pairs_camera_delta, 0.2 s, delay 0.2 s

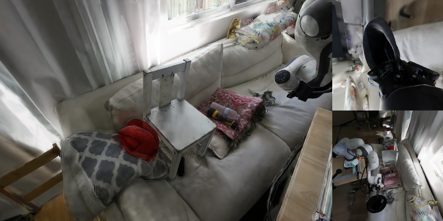R 830 -124 1005, 77 12 63, -39 87 31, 11. Camera 843, -7 -72 -69

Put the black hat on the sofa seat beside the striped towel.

position x=+31 y=+51 z=+67 rotation rx=-0.6 ry=-1.1 rz=+1.1 grip=-11
